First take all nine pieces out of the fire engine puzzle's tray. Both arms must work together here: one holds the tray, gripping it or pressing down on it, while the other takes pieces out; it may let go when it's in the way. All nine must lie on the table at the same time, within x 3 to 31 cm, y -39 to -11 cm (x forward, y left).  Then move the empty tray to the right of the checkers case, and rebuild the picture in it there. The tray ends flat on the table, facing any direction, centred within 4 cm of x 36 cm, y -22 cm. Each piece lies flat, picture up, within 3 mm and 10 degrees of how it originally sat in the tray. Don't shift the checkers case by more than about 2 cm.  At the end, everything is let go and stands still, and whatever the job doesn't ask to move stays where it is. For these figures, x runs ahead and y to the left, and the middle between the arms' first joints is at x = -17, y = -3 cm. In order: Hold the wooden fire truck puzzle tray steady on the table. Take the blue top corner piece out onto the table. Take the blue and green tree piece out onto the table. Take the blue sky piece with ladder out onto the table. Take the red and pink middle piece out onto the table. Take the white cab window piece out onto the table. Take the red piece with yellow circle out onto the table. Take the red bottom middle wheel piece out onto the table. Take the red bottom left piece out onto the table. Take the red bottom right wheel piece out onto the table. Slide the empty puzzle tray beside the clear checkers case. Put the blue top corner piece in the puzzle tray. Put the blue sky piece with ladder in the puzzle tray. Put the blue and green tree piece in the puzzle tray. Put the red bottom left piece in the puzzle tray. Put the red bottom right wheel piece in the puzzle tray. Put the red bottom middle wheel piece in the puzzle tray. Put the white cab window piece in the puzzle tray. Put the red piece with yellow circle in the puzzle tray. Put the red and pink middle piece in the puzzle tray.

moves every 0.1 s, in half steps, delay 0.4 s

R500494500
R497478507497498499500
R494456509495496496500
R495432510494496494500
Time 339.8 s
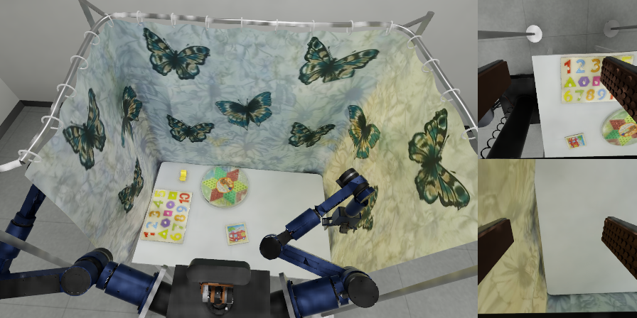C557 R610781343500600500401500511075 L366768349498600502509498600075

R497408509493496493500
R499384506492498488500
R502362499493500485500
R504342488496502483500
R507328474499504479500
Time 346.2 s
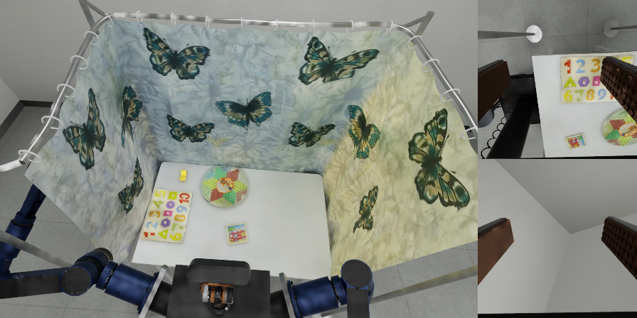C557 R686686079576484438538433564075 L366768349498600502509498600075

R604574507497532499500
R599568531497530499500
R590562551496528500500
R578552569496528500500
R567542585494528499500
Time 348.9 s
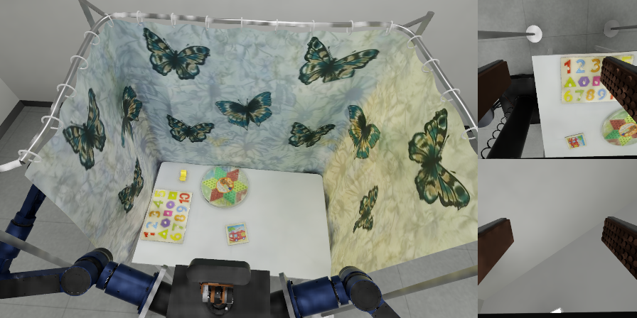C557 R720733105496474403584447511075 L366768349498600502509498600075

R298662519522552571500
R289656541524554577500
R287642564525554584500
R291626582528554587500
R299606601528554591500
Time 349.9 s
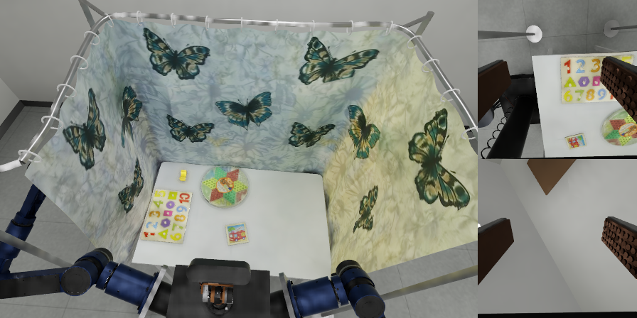C557 R620804122448460425536570438075 L366768349498600502509498600075

R409500621515538590500
R429490615511532588500
R444486605508530583500
R460484597505526578500
R470484586502520570500
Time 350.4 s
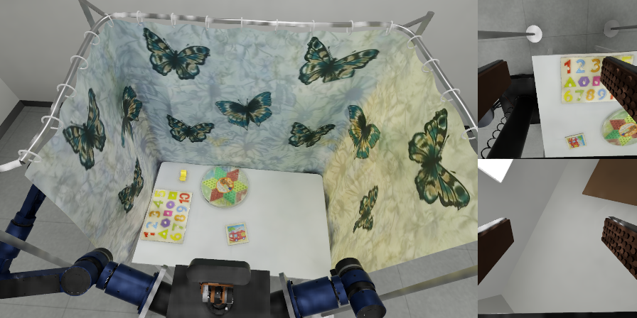C557 R584810155466433434443571458075 L366768349498600502509498600075

R481484577501516564500
R487486565500512555500
R493490555499508546500
R495492544498506537500
R496496531497504525500
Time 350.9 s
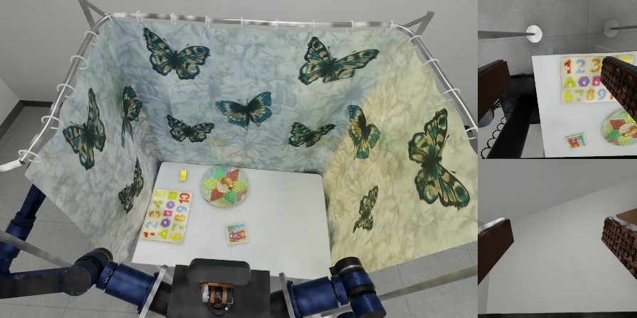C557 R573806182503424435403513481075 L366768349498600502509498600075

R499498517499502513500
R499498506
hold
hold
hold
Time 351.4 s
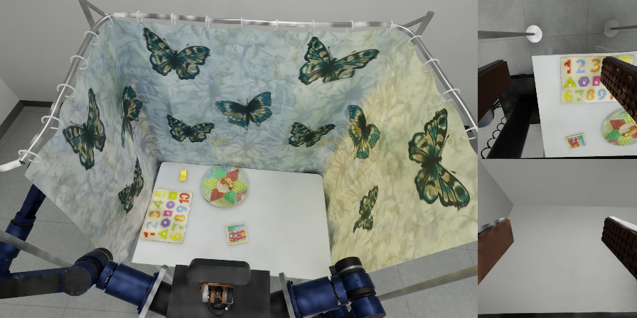C557 R571803193524427436403479488075 L366768349498600502509498600075

hold
R497502509502500503500
R484506539505502511500
R472506575509502518500
R467502604512500526500
R467490622514498534500
R471472628515494538500
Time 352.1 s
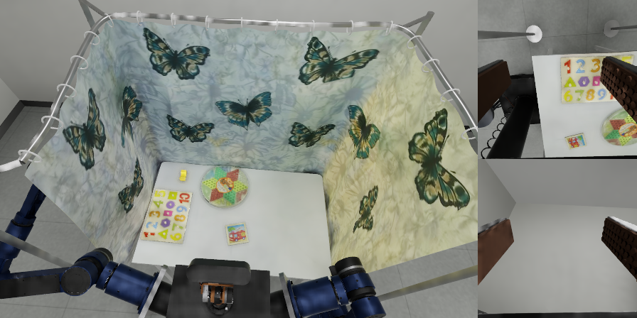C557 R570804196526429435404475488075 L366768349498600502509498600075

R481458626513488539500
R494448616512484537500
R505444599512482533500
R510448579510480530500
R511458557507482522500
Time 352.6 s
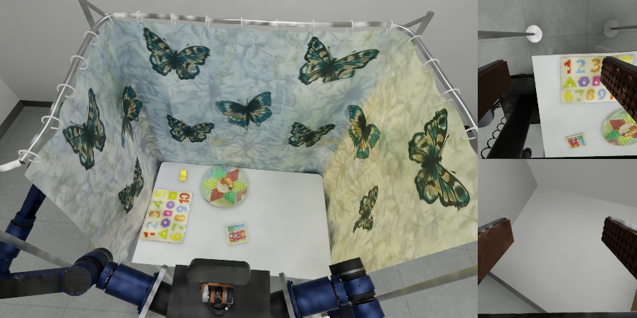C557 R563800225545446429414452482075 L366768349498600502509498600075

R507474533505490511500
R503490512
hold
hold
hold
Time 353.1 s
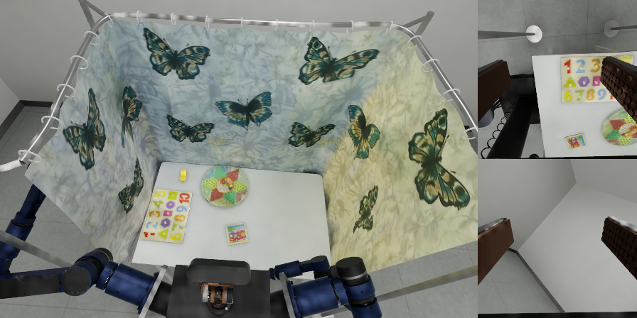C557 R564787246567466434433434466075 L366768349498600502509498600075

hold
R499514506507498500500
R493552519525494503500
R482594542548488507500
R476624577566484510500
R471632617579480511500
R464620651583476511500
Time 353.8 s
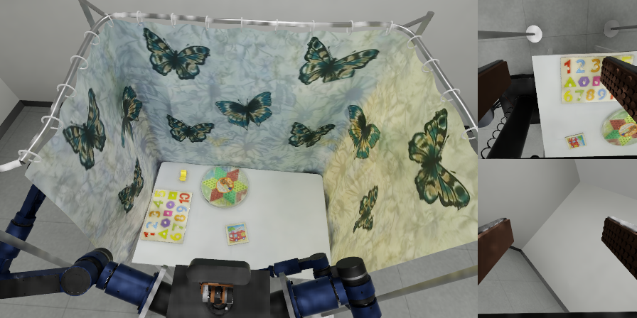C557 R564789248569470434435435461075 L366768349498600502509498600075

R460594671579476508500
R461560668570480505500
R468528642556484502500
R479510590534490502500
R490502533513496501500
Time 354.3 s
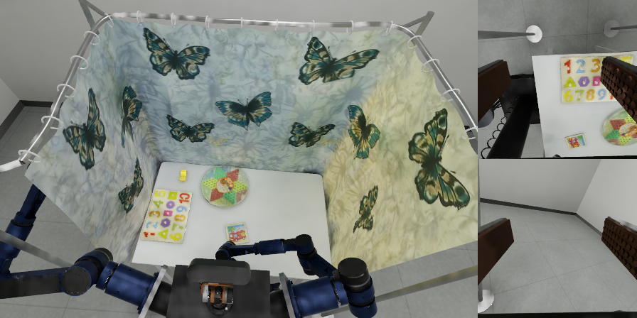C557 R557820276581518444450470419075 L366768349498600502509498600075

R499500506
hold
hold
hold
hold
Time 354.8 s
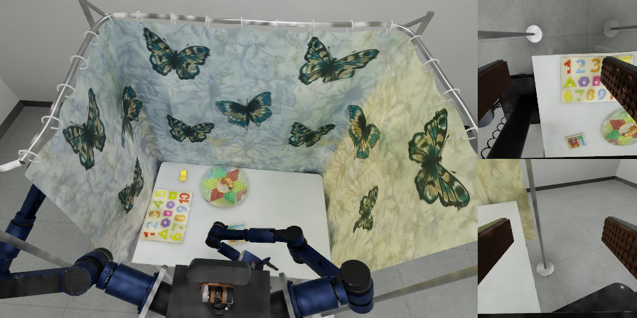C557 R551826301585536461459499409075 L366768349498600502509498600075

R498498501505504497500
R498498504510512493500
R496500505513518491500
R496500505516522487500
R495498508519526485500
R493498512523530480500
R493498514525534477500
R490498514527538475500
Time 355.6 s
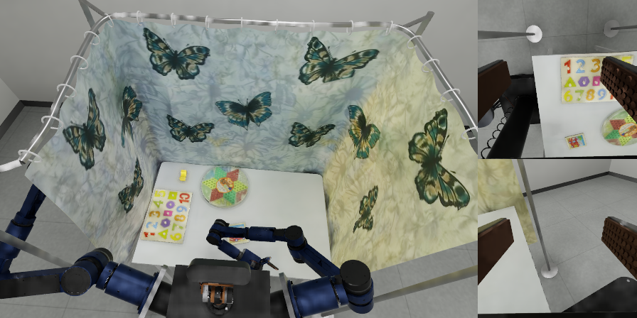C557 R551826301583535456451509414075 L366768349498600502509498600075

R489498516528542473500
R488498522528544470500
R485498524529544467500
R484498527529546464500
R485498531528548463500
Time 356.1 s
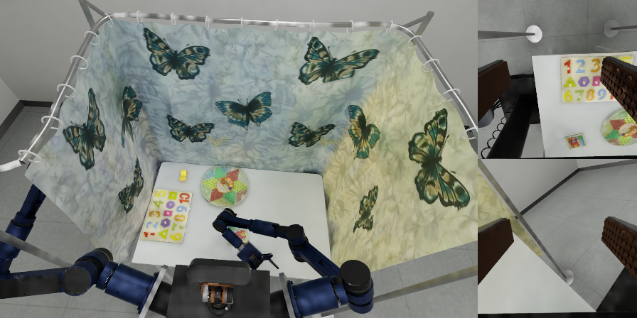C557 R548825304573531439432540439075 L366768349498600502509498600075

R485496536526550459500
R483496537523550459500
R484498541523548459500
R485498543521548458500
R486496545518550458500
